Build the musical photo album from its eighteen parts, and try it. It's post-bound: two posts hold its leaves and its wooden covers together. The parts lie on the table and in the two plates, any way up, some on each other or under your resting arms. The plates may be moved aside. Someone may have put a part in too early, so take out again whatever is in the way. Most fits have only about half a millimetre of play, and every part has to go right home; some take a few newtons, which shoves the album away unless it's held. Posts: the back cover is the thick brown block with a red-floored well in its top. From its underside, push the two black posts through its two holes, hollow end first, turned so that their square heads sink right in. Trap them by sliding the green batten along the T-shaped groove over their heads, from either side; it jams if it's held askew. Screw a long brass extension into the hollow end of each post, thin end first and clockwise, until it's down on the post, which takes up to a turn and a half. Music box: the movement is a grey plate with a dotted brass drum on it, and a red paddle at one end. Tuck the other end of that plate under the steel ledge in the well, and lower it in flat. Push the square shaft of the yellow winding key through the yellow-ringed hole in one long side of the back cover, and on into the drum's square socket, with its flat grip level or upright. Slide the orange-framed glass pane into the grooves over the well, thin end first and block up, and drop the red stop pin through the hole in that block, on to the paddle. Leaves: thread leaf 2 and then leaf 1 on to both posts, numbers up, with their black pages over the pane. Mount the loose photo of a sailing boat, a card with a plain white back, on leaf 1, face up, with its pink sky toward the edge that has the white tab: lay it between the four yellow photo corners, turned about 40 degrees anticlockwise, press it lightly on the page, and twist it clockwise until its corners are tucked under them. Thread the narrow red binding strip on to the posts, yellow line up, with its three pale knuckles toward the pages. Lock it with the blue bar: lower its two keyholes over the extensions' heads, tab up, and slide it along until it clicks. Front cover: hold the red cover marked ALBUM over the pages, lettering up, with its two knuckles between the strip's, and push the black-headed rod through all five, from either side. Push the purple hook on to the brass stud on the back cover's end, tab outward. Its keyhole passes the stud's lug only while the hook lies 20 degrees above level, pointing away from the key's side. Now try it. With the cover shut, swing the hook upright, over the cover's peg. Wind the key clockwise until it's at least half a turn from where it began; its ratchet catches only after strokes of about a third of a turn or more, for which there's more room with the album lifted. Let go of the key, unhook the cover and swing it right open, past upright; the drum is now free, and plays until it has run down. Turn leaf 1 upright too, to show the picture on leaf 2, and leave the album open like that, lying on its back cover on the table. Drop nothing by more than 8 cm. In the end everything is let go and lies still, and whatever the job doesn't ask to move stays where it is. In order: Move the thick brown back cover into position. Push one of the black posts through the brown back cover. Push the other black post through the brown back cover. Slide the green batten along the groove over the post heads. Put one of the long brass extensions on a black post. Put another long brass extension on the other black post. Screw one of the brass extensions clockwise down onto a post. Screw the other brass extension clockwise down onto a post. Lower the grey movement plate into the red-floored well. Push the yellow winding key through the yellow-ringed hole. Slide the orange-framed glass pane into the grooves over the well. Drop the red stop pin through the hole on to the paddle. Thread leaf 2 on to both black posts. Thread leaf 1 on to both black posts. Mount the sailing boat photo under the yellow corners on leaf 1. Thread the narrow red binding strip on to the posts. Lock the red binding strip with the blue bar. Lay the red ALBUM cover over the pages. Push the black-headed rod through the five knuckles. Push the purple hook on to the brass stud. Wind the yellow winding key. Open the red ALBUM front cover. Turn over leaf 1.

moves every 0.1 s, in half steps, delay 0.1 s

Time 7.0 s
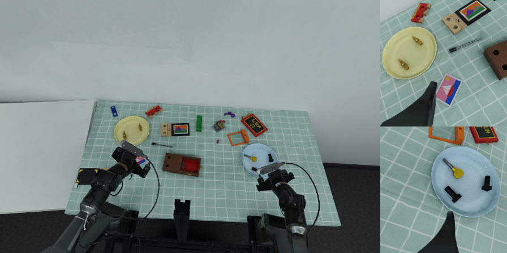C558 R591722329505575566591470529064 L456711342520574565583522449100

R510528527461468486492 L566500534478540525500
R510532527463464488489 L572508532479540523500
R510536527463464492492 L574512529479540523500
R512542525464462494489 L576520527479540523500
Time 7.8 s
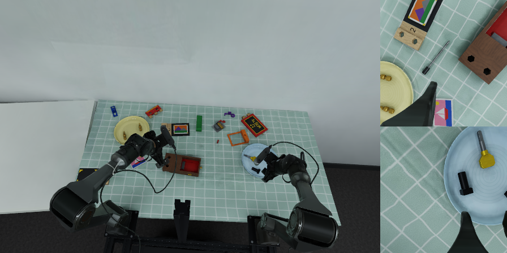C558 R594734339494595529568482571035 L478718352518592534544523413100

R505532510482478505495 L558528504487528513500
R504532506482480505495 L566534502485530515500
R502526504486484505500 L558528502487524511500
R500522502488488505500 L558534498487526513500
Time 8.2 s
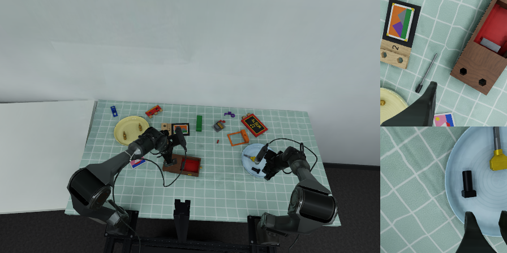C558 R595740341490598519558491581028 L487724353515596523528518406100

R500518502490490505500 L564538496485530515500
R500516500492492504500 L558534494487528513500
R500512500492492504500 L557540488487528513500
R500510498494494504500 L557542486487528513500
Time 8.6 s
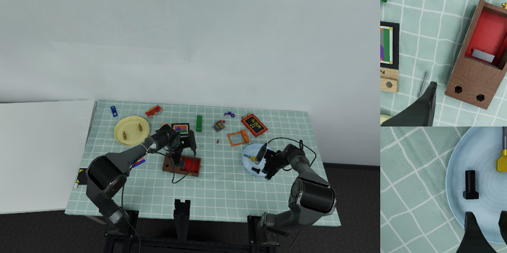C558 R595742342488598514553494585028 L496730353509599514512513402100

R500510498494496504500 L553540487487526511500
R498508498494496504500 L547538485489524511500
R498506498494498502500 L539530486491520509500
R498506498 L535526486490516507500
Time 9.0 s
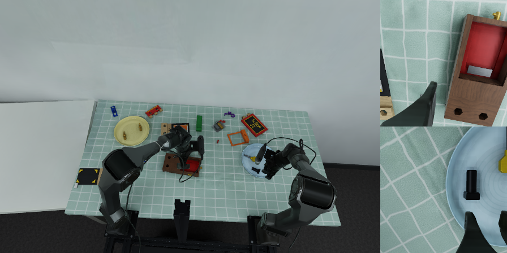C558 R596743342486598512551496586028 L503738352504600508498508400100

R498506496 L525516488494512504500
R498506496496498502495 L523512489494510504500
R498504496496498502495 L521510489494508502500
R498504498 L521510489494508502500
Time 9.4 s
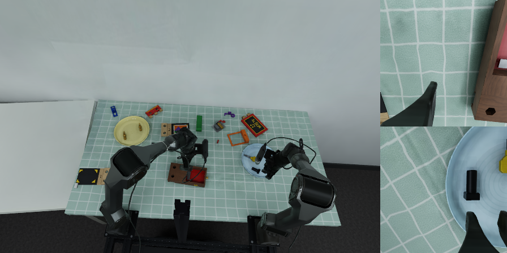C558 R596744342486598512551497586025 L506741351501600504491504401100

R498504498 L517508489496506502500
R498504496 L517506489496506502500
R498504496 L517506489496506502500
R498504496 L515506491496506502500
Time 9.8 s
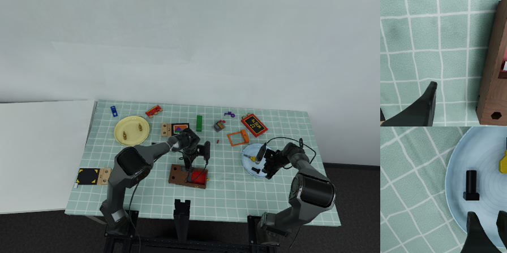C558 R596744343486598512551497586024 L508743350500600503488503401100

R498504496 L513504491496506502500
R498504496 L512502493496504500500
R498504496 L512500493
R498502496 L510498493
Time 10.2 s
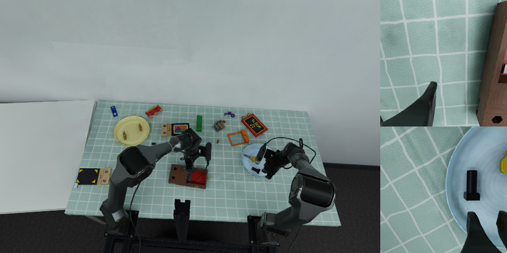C558 R595744342486598511551498586024 L509745350499600502486502401100

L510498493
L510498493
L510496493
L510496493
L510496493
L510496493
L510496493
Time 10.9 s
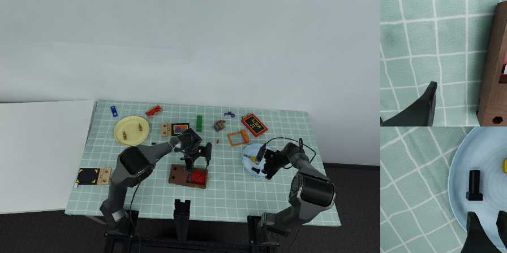C558 R595744342485598510550499586024 L509745350499600502486501401100

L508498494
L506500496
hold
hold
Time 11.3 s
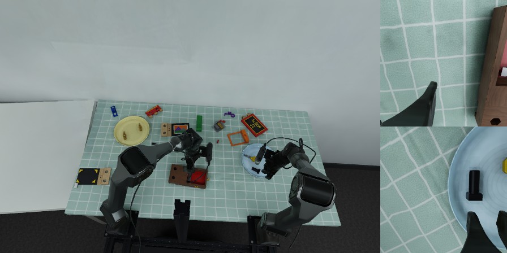C558 R595744342485598510551499586024 L510745349499600501485501401100

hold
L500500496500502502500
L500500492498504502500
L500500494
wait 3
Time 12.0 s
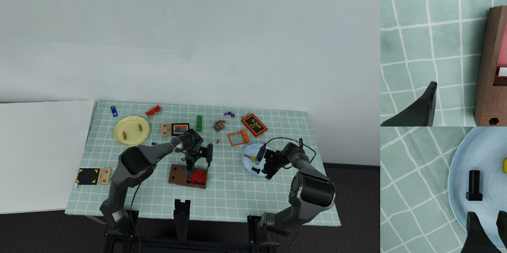C558 R595744342485598510551499586024 L510745349498600500484500401100

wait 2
L511500479
L521500459
L520500463
L518500461
L514498465
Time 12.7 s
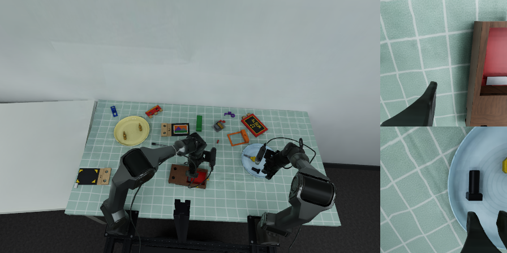C558 R595744342485598510551499586024 L514745344498600500482499402100

L514498463
L508496473
L507496480
L505496484
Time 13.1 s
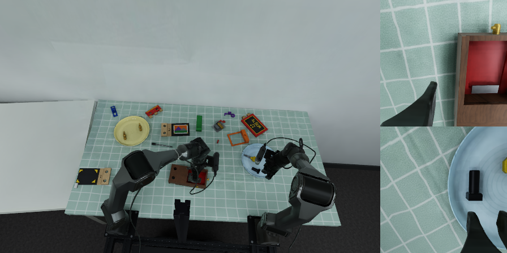C558 R595744342485598510551499586024 L516745338497600499482499402100

L505496484
L503496488
L501496488
L501496488502496498500
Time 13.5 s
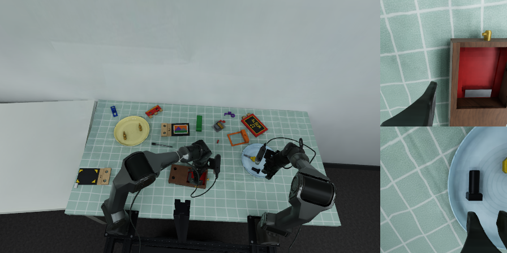C558 R595744342485598510551499586024 L518745336497600499482499402100

L501496488
L501496490
L501496492
L502496494
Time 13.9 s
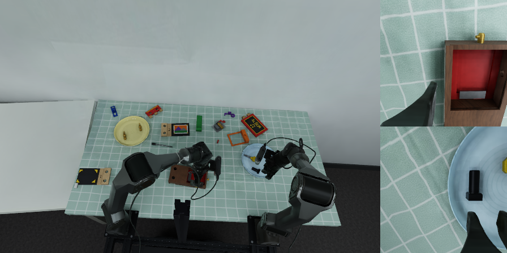C558 R595744342485598510551499586024 L518745334497600499483499402100

L500496496
L498496498
L496496500
L496496500
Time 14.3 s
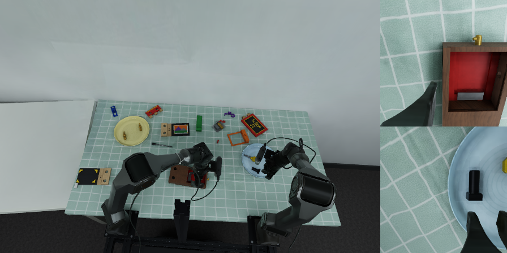C558 R595744342485598510551499586024 L518745333497600499483499402100

L496496502
L498496502
L498496500
L498496502
L498496502
L498496502
L498496500
L498496502
L498496500
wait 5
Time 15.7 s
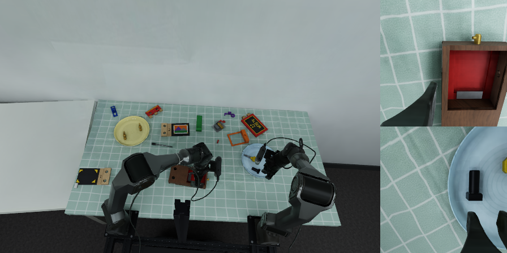C558 R595744342485598510551499586024 L518745333497600499483499401100

hold
hold
hold
hold
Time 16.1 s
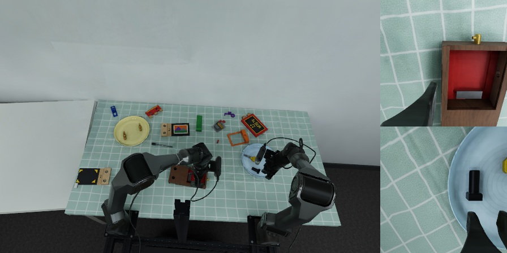C558 R595744342485598510551499586024 L518744333498600500484499401100

L500518502
L500534504502500500500
L502536504
L500540502
L500538500
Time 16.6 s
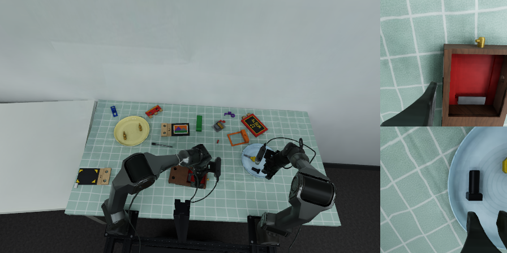C558 R595744342485598510551499586024 L519747333500600500484500401100

L498534500
L498528500
L498526500
L498526500
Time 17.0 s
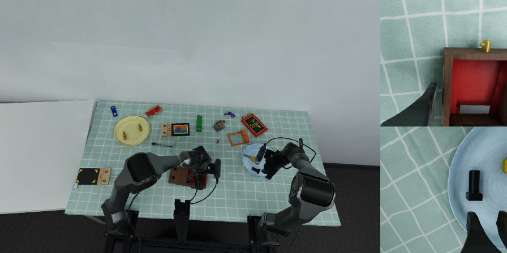C558 R595744342485598510551499586024 L519751333500600501484501401100

L498522500
L498520500
L498520500
L496520500
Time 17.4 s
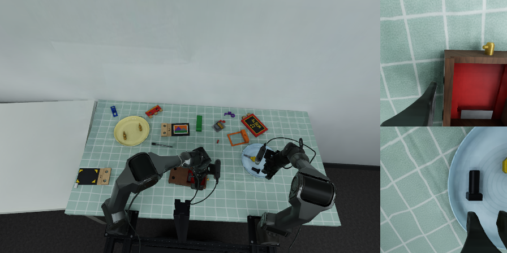C558 R595744342485598510551499586024 L519753333500600501484501401100

L496518500
L496514500
L496512500
L496512500
